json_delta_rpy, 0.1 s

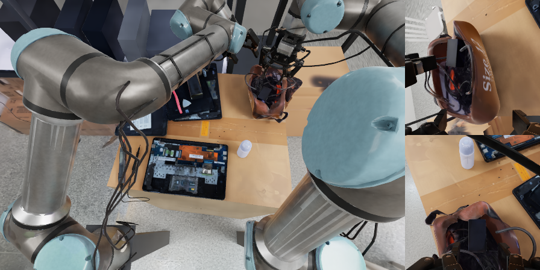R 555 -244 164, -23 12 -97, 48 88 -1, 55. L 665 -171 140, -24 -60 -77, 28 71 -64, 88. Camera 76 0 759, 40 0 -92, 0 -100 0

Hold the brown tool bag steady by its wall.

{"right": {"grip": 0.62}, "left": {"position": {"x": -0.1, "y": 0.0, "z": -0.4}}}
